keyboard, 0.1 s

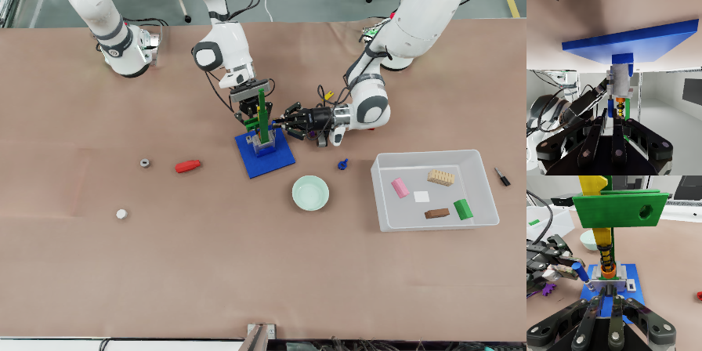R -48 951 514, 26 70 -67, -93 0 -36, 17. L 11 888 509, -100 -2 -9, 9 1 -100, 12. Camera 1022, -3 94 35, 100 4 0

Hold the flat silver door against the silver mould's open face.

R> x17 L> f2 x12
